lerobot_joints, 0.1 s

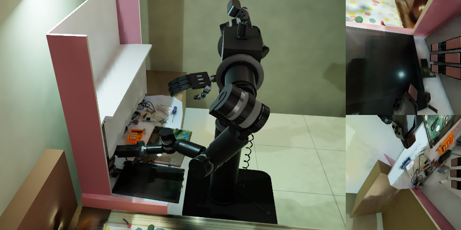R joints 68 -47 -121 -106 -136 31 130, 274 -423 178, 31 67 -67, 94 -34 9, 117, tips -35 86 166, 67 209 226, 63 236 201, 63 256 169. L joints 58 96 124 52 70 -30 113, 573 208 45, 38 -60 -70, -70 -69 21, 88, tips -29 -95 161, 2 -188 193, -4 -213 169, -4 -230 138. Camera 117 1550 1361, 12 -82 -56, -99 -14 0
{"right_j1.pos": 68.0, "right_j2.pos": -46.5, "right_j3.pos": -121.5, "right_j4.pos": -105.7, "right_j5.pos": -135.9, "right_j6.pos": 30.6, "right_j7.pos": 129.8, "right_grip.pos": 100, "right_thumb_x.pos": -35.5, "right_thumb_y.pos": 85.8, "right_thumb_z.pos": 165.6, "right_index_x.pos": 67.4, "right_index_y.pos": 209.1, "right_index_z.pos": 225.7, "right_middle_x.pos": 63.1, "right_middle_y.pos": 236.1, "right_middle_z.pos": 200.6, "right_ring_x.pos": 62.7, "right_ring_y.pos": 256.0, "right_ring_z.pos": 168.9, "left_j1.pos": 58.4, "left_j2.pos": 95.9, "left_j3.pos": 124.2, "left_j4.pos": 52.1, "left_j5.pos": 69.8, "left_j6.pos": -30.2, "left_j7.pos": 112.8, "left_grip.pos": 73, "left_thumb_x.pos": -29.0, "left_thumb_y.pos": -94.5, "left_thumb_z.pos": 161.3, "left_index_x.pos": 2.2, "left_index_y.pos": -187.9, "left_index_z.pos": 192.6, "left_middle_x.pos": -3.7, "left_middle_y.pos": -212.6, "left_middle_z.pos": 168.5, "left_ring_x.pos": -3.7, "left_ring_y.pos": -230.1, "left_ring_z.pos": 137.9}

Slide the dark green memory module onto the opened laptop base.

{"right_j1.pos": 68.0, "right_j2.pos": -46.5, "right_j3.pos": -121.5, "right_j4.pos": -105.7, "right_j5.pos": -135.9, "right_j6.pos": 30.6, "right_j7.pos": 129.7, "right_grip.pos": 100, "right_thumb_x.pos": -34.9, "right_thumb_y.pos": 86.2, "right_thumb_z.pos": 165.3, "right_index_x.pos": 67.2, "right_index_y.pos": 209.1, "right_index_z.pos": 225.7, "right_middle_x.pos": 63.0, "right_middle_y.pos": 236.1, "right_middle_z.pos": 200.5, "right_ring_x.pos": 62.6, "right_ring_y.pos": 256.0, "right_ring_z.pos": 168.9, "left_j1.pos": 58.1, "left_j2.pos": 95.9, "left_j3.pos": 124.4, "left_j4.pos": 51.6, "left_j5.pos": 69.9, "left_j6.pos": -30.1, "left_j7.pos": 111.9, "left_grip.pos": 72, "left_thumb_x.pos": -29.1, "left_thumb_y.pos": -94.5, "left_thumb_z.pos": 161.3, "left_index_x.pos": 2.8, "left_index_y.pos": -188.3, "left_index_z.pos": 192.9, "left_middle_x.pos": -3.3, "left_middle_y.pos": -212.9, "left_middle_z.pos": 168.7, "left_ring_x.pos": -3.3, "left_ring_y.pos": -230.4, "left_ring_z.pos": 138.1}
